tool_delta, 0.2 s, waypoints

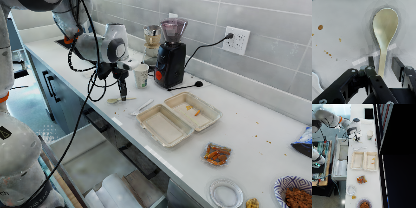R -163 554 836, 0 100 0, -28 0 96, 35. Camera 576, 0 58 81, 100 0 0

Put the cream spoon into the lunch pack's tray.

R502499506500500500465
